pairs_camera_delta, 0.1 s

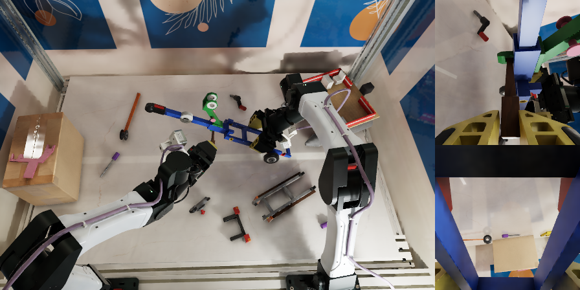R 105 -23 902, -69 43 58, 1 81 -58, 64. L -20 5 827, 51 -55 66, 45 -48 -75, 13. Camera 905, 0 -48 -88

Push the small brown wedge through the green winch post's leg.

R: position x=+0 y=+0 z=+0 grip=-41 | L: position x=+2 y=-2 z=+4 rotation rx=+0.6 ry=-0.1 rz=+0.2 grip=-13
